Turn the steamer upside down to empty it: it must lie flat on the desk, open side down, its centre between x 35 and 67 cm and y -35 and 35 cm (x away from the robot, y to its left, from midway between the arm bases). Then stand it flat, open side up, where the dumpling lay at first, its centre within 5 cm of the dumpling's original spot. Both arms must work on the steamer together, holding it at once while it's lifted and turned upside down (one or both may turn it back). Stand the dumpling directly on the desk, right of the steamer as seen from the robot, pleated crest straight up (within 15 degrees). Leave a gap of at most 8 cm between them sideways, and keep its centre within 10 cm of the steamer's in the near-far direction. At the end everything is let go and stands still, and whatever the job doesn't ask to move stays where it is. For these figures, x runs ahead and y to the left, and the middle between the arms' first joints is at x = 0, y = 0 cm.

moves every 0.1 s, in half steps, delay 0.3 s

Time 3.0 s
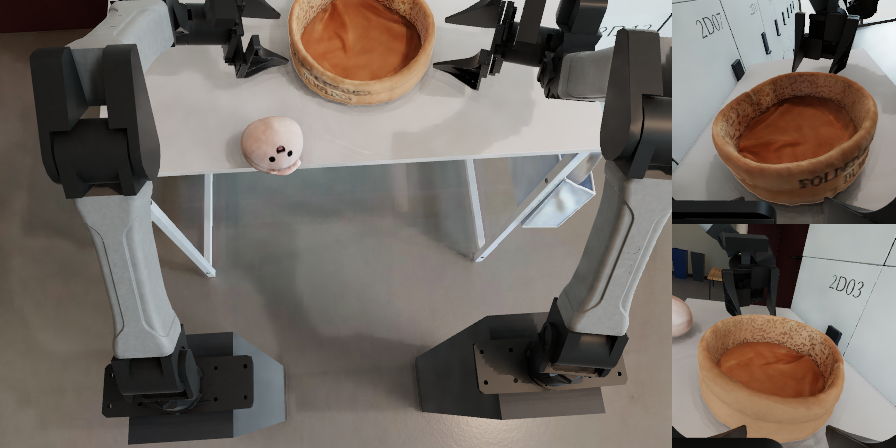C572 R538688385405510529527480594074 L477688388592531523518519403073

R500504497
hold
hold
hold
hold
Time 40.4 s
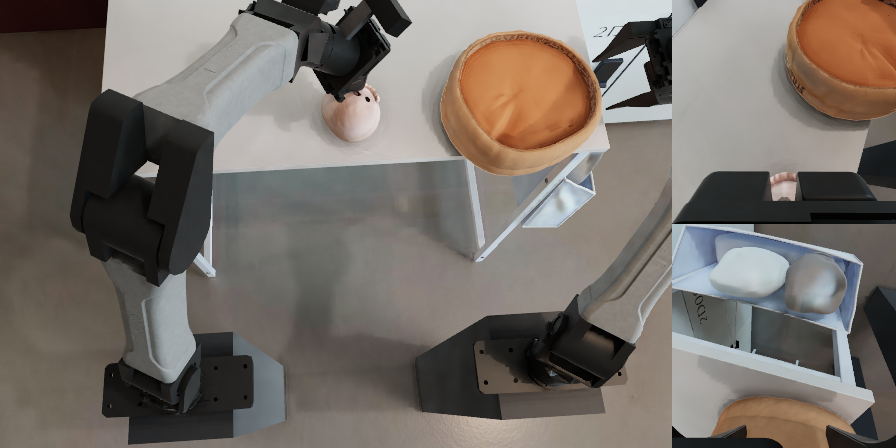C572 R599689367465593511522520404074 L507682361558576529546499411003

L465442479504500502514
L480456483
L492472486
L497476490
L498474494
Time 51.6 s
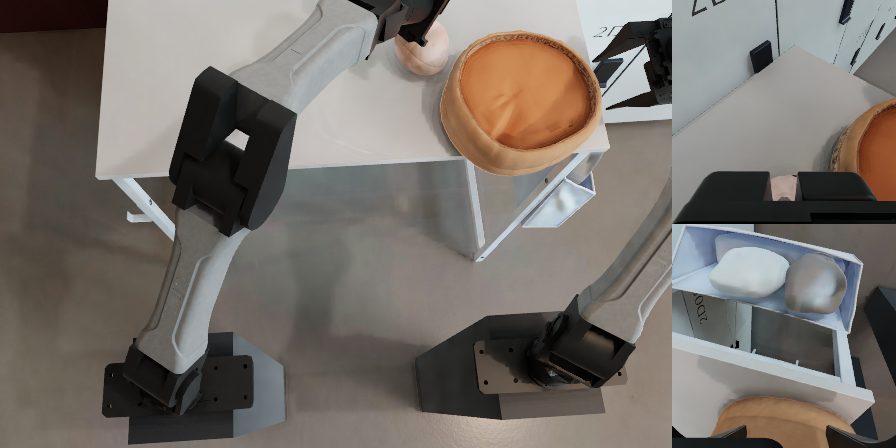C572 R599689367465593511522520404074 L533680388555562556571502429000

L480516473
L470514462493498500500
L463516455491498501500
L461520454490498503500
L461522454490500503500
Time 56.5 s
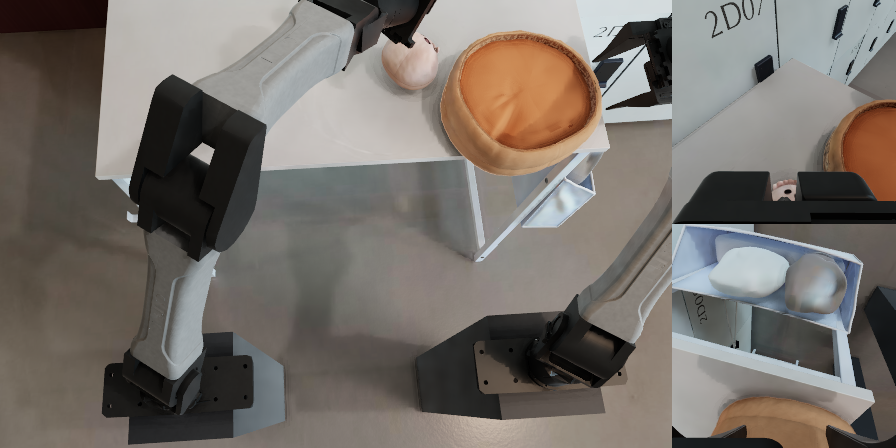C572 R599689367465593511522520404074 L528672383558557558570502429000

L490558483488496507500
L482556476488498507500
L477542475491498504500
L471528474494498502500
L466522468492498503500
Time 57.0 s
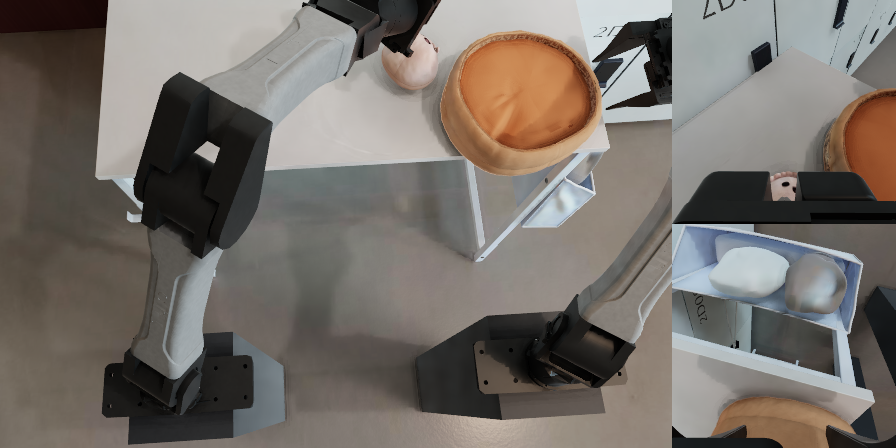C572 R599689367465593511522520404074 L527677382556560557570501429000

L465524469492498503500
L463526470492498503500
L464528471492498503500
L467528472492500503500
L474528477492500503500
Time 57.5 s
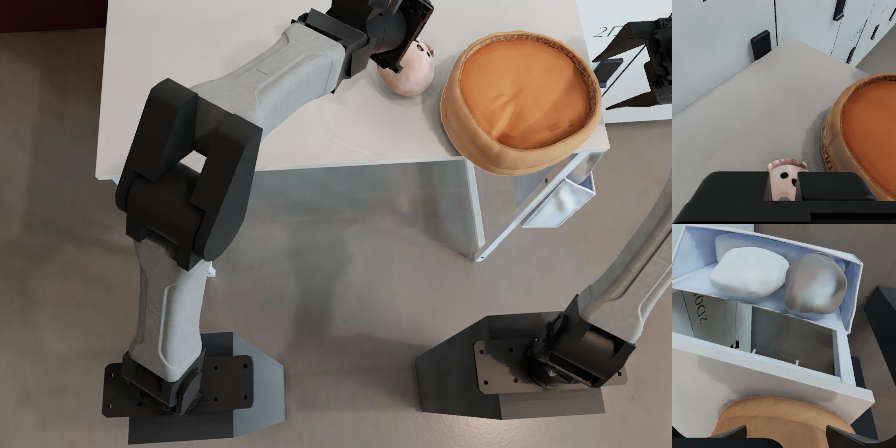C572 R599689367465593511522520404074 L523679377556560557571501429000

L480526480492500503500
L487524485495502504500
L491522487495502504500
L491512487495502504500
L488502487494502502500
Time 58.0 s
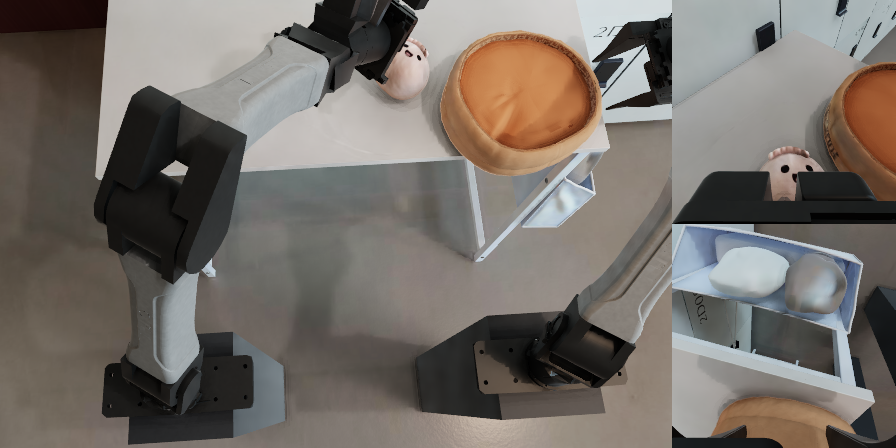C572 R599689367465593511522520404074 L519680374555561557572501430000

L481496477492502503500
L473494470492502503500
L476498473492500503500
L483506480492502503500
L491514487492502503500
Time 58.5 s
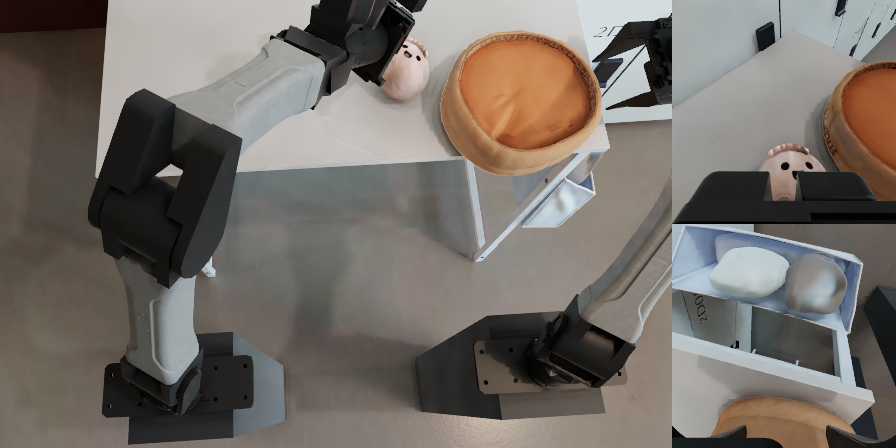C572 R599689367465593511522520404074 L517679373556560557571501430000

L492520486491502504500
L492520486491502504500
L492520486491502504500
L493518488492502503500
L494514492
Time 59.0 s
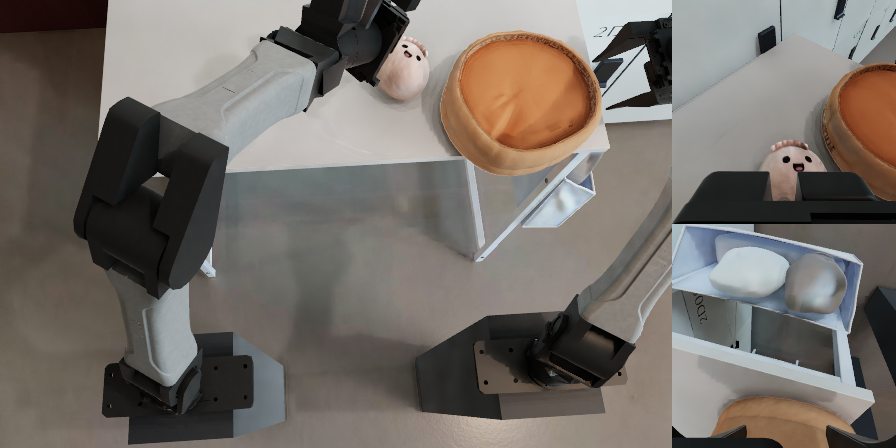C572 R599689367465593511522520404074 L516677371556560558571501430000

L496510495
L499504498
hold
hold
L523494518
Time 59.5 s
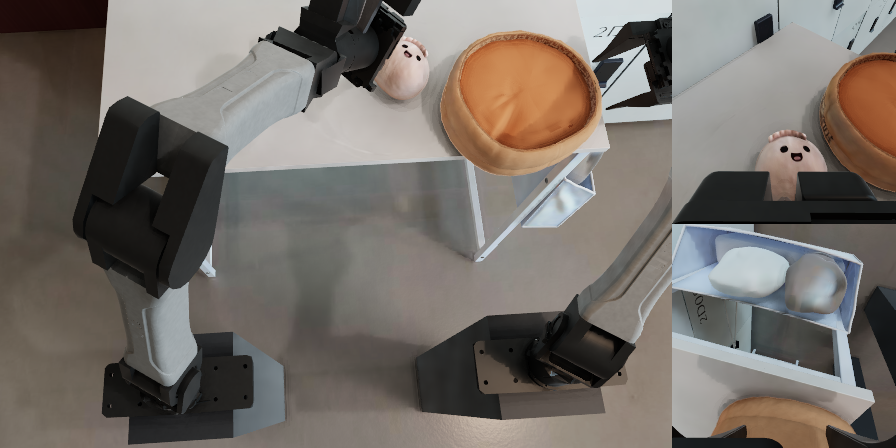C572 R599689367465593511522520404074 L515679370555563555571499429000

L545486534
L565488552
L574498557
L554522533
L528540512495494504500
L507542500494494505500
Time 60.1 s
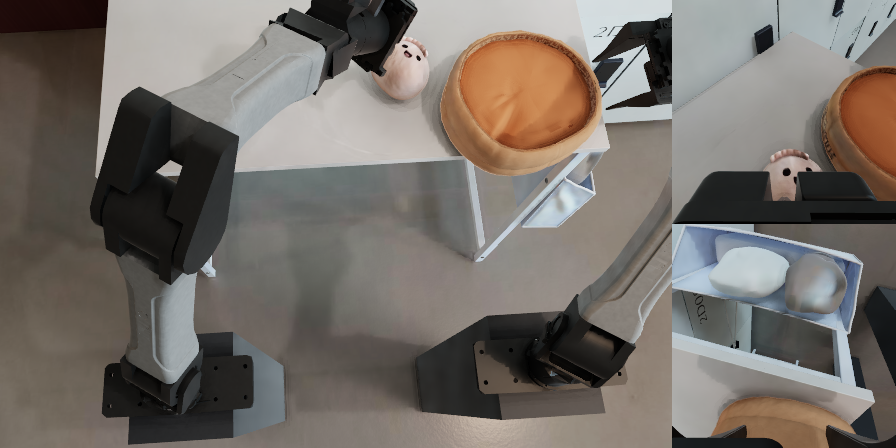C572 R599689367465593511522520404074 L520676376556561555570500429000

L502532503497492502500
L500526500497494502500
L499526498497494502500
L491522491498494501500
L482518486
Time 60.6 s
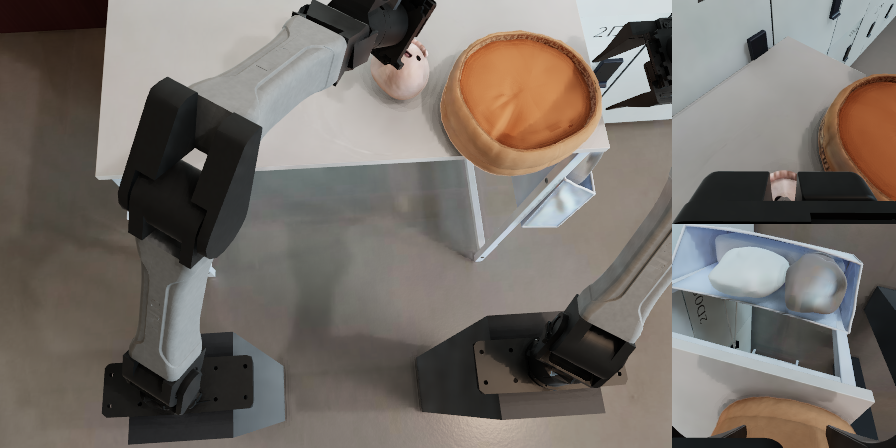C572 R599689367465593511522520404074 L524678378557562554569500428000

L473514480
L467510475
L463512473497494502500
L460516475497496502500
L461518474
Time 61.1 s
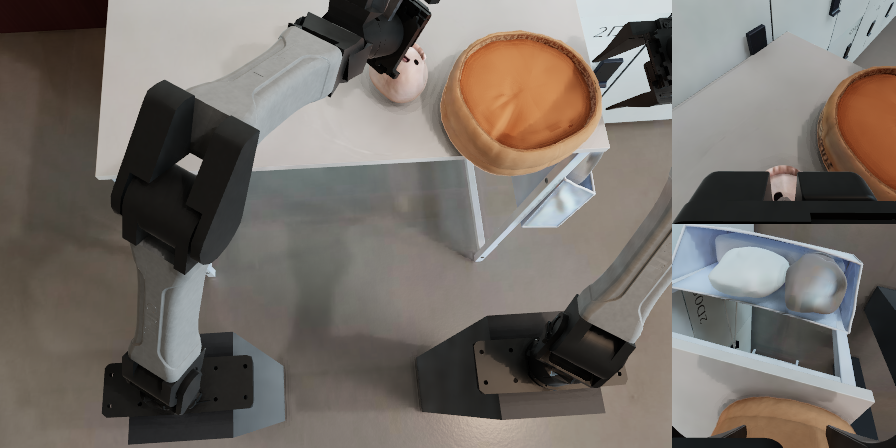C572 R599689367465593511522520404074 L523680376557561555569500428000

L464522474
L468524474
L470526475
L475528479
L477528482495498504500
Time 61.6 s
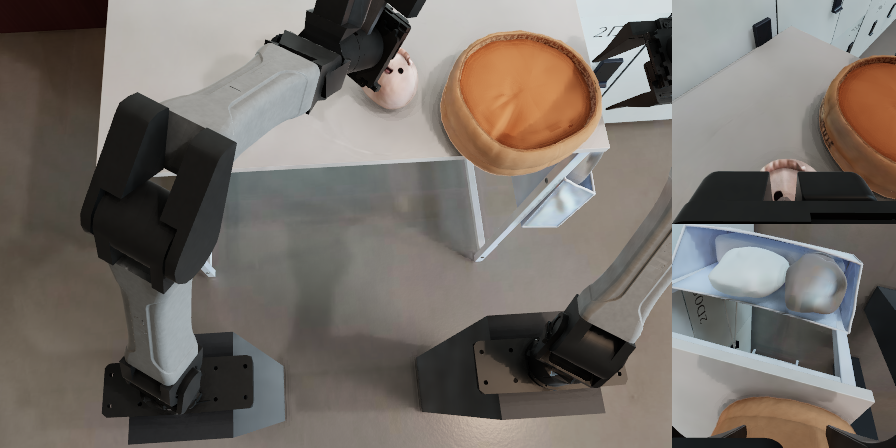C572 R599689367465593511522520404074 L516680371556561556571500429000

L484526485495498504500
L488526487494498505500
L487516485494498505500
L484510482494498505500
L472502468494498505500
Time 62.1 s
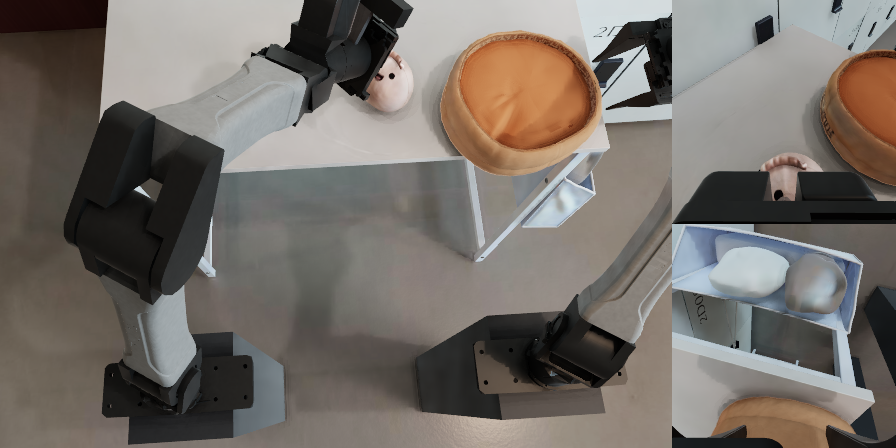C572 R599689367465593511522520404074 L513681368557560557571500429000

L459496458494498505500
L467498465494500505500
L481496481
L498494497
L502492499
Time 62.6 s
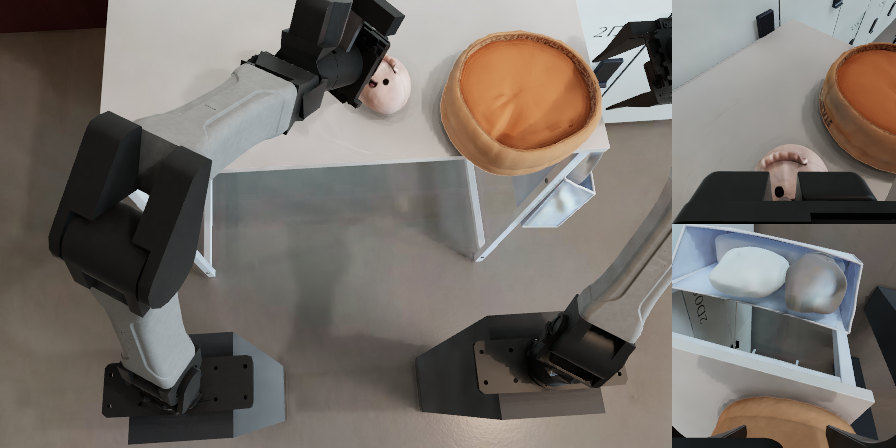C572 R599689367465593511522520404074 L509681364556562556571500430000

L503490500
L503490500
L503490500
L501490502
L501490502
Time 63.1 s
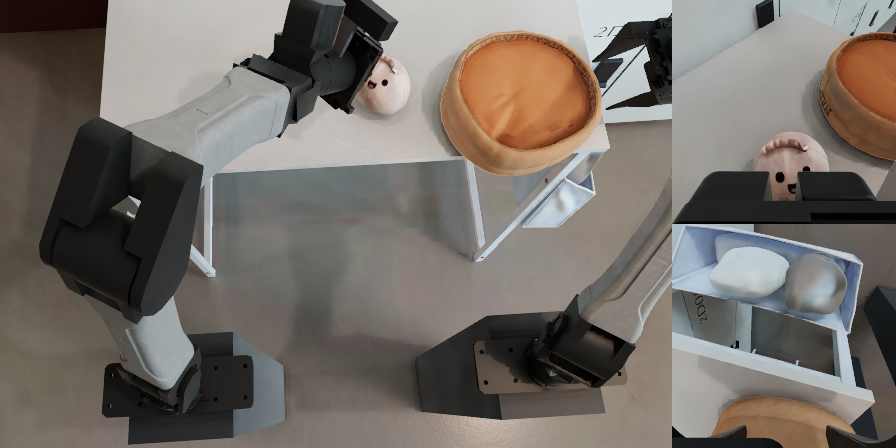C572 R599689367465593511522520404074 L507681363555563554571499429000

L501494502
L501496502
hold
hold
L501488487478486494540
L499478471456472487540
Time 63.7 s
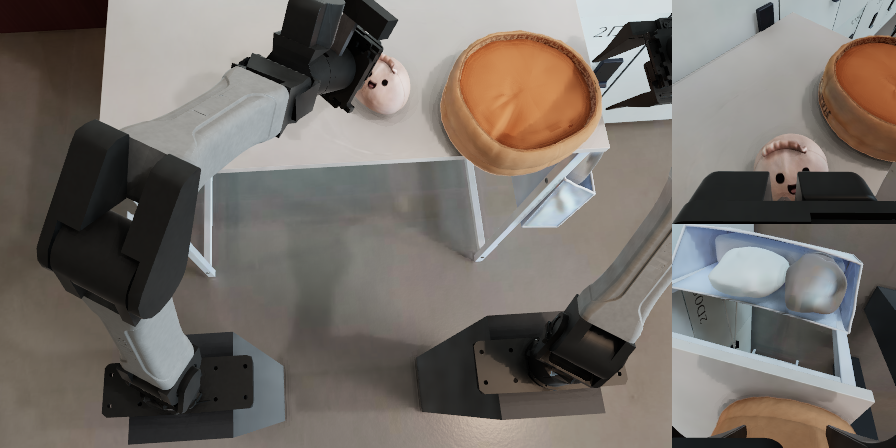C572 R599689367465593511522520404074 L507680363555563555571499429000

R502500499 L506464474438452476540
L511456482428438469540
R501500502500500497500 L513466488418424466528
L516488488410416464517
R503500500 L519516486403412469500
R503500500 L521530482400410471500
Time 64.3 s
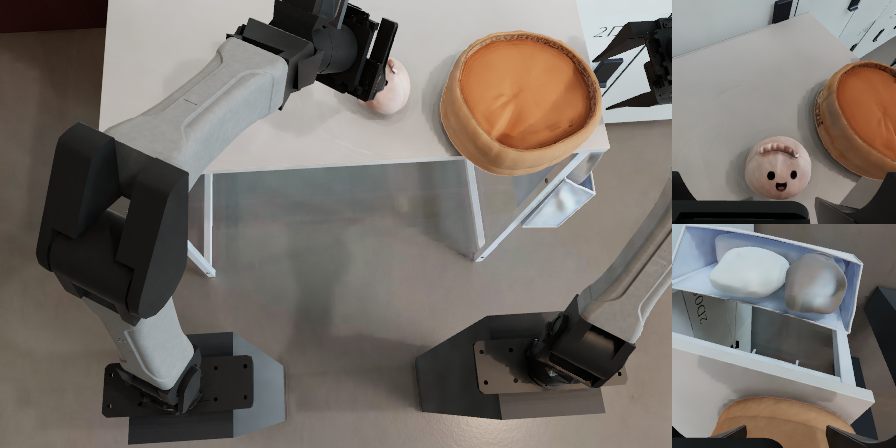C572 R599689367465593511522520404074 L508673361553568550580480443057

R503500500499498496500 L524530485405406475500
L526522491409402477500
R503500500 L528522497413398482500
R502500503 L530526503416396487500
R504500505502498496500 L530536503420394492500
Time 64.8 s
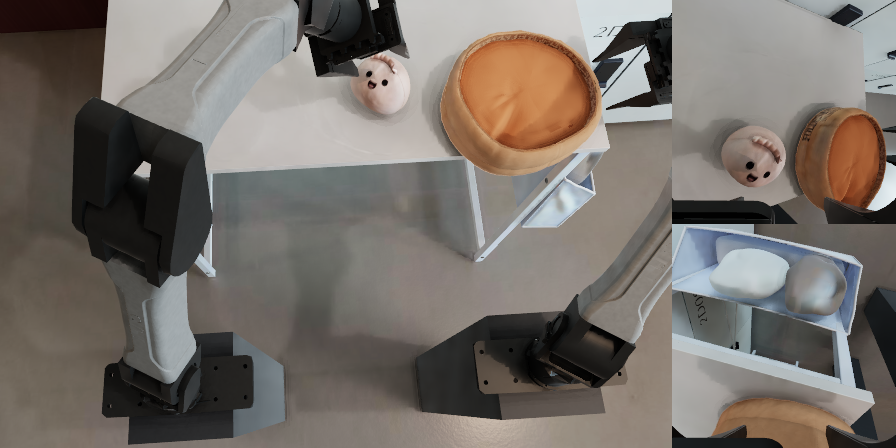C572 R599689367466593511522520404074 L514666362546580538584447509074

R502500506 L534542500422394495500
R503500508 L544548503427396499500
R505500506502496496500 L551550510434398501500
R505500506502496496500 L569570519452418503500
R505502506502496496500 L582588524467436502500
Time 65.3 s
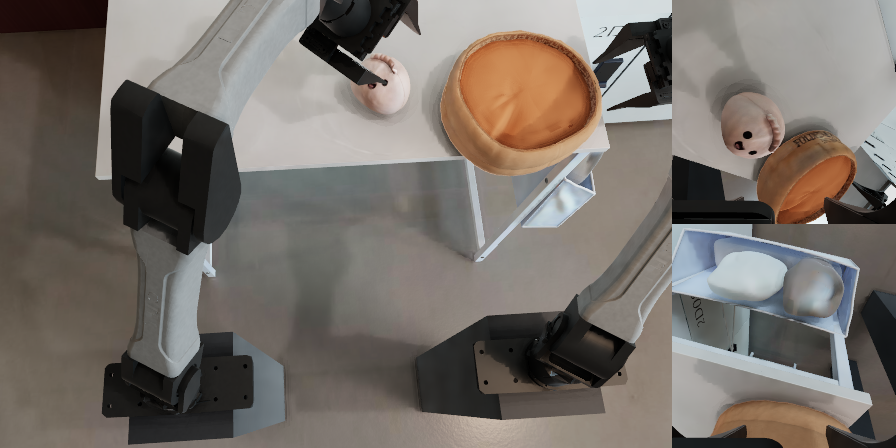C572 R600689367467594511523519404074 L519665363539588526557455568074

R502504503 L571610523481462504500
R502504503 L555620522492480503500
R502504503 L523614515495488506500
R502504503 L504606509496492508500
R501506502 L498582511498492507500
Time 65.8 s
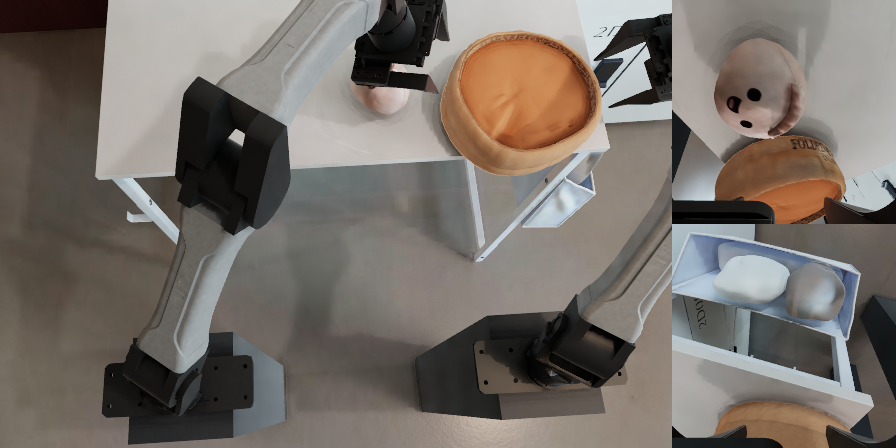C572 R600689368469594511524519405074 L535675364532593515522477595074

R501506502 L498564514499494506500
R501506502 L500546517501494504500
R500506500 L500540517501494504500
R499506498 L498542514499494506500
R499506498 L498542514499494506500
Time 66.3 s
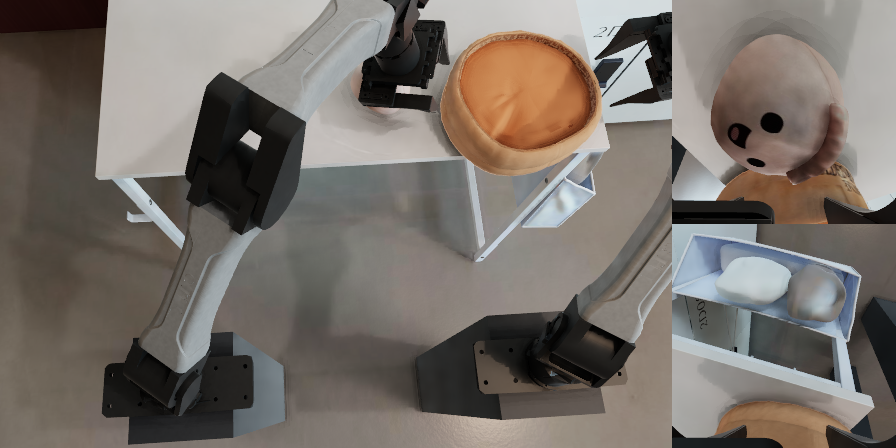C572 R600688368470595512525520405074 L537685362530594513521480596074

L498536511498494504500
L499522508
L501506504
L502494503
L501494502
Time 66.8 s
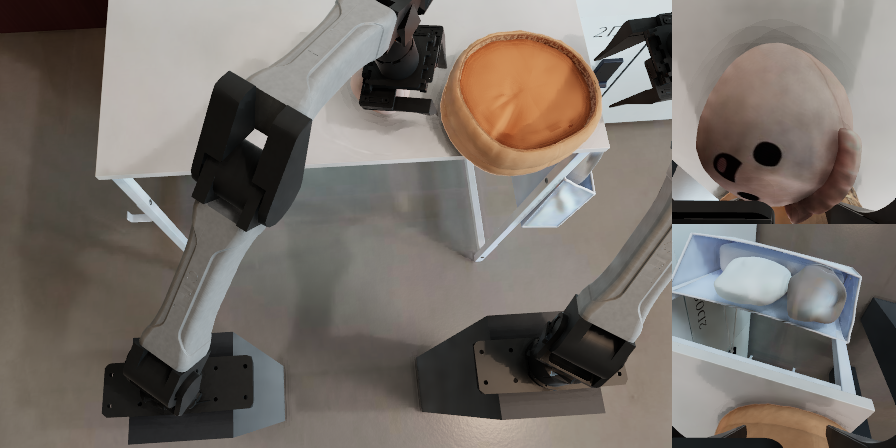C572 R601689368469595511525520405074 L536690364528595513519481596074

L500494500
L500494500
L502494499
L502494499
L502494499
L500496500
L500494500
L500496500
L502496499
L500496497
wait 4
R486498498 L510498497
R472498498 L522498499
R466498498 L527498503
R467490499 L532510499
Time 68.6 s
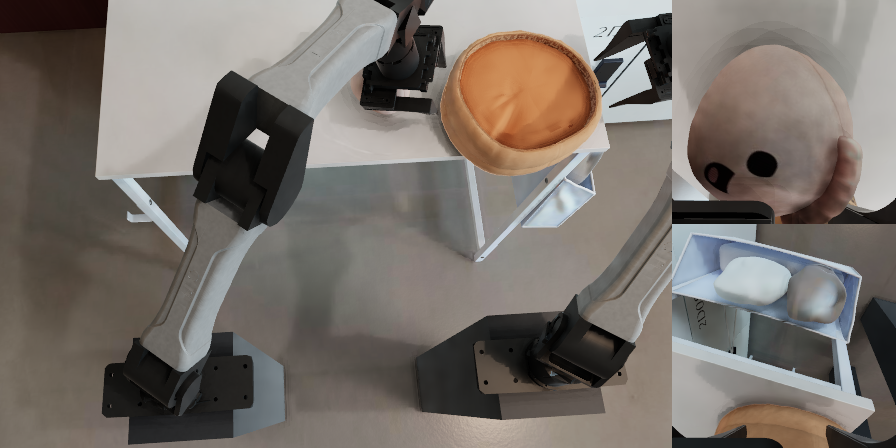C572 R601689368469595511526520405074 L537690365528595514518481596074

R484478505508502497500 L519528489495500504500
R498470507509504496500 L509538486492500506500
R498468504506502498500 L506536488494500505500
R497470502 L506536491494500505500
R497470502 L506532491495500504500
